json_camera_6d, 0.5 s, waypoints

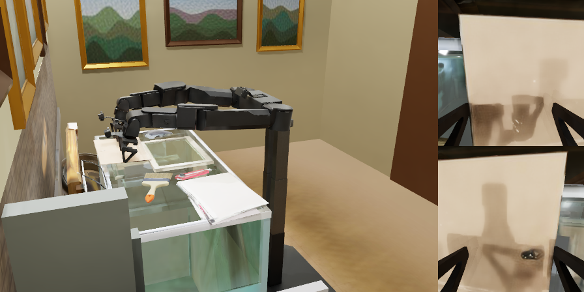R -494 -39 1974, -20 98 8, -38 -15 91, 99. L -414 36 1775, -33 87 38, -33 -48 81, 99. Base. Camera 714, 0 -94 -34
{"right": {"position": [-0.494, -0.039, 1.974], "rotation": [-0.902, -0.154, -0.403, -0.381, -0.153, 0.912], "gripper": 0.099}, "left": {"position": [-0.414, 0.036, 1.775], "rotation": [-0.883, -0.146, -0.445, -0.331, -0.479, 0.813], "gripper": 0.099}, "base": [0.000, 0.000, 0.000]}

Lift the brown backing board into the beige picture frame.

{"right": {"position": [-0.489, -0.045, 1.962], "rotation": [-0.896, -0.158, -0.415, -0.395, -0.144, 0.908], "gripper": 0.099}, "left": {"position": [-0.417, 0.025, 1.776], "rotation": [-0.882, -0.157, -0.444, -0.323, -0.483, 0.814], "gripper": 0.099}, "base": [0.000, 0.000, 0.000]}
